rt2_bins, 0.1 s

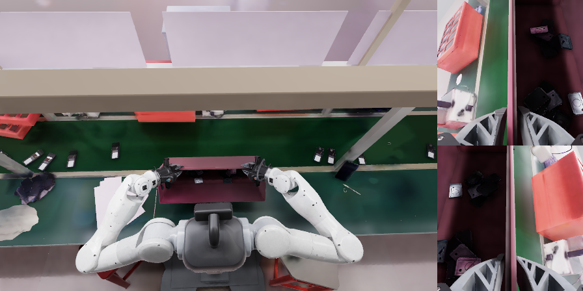R 354 -159 299, 53 64 -55, 72 1 70, 10. L 357 157 296, 53 -64 -56, -72 1 -69, 10. Camera -135 2 1347, 51 -3 -86, -3 -100 1

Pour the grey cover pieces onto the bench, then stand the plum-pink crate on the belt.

0 131 128 126 128 113 128 255 131 128 126 128 113 128 255
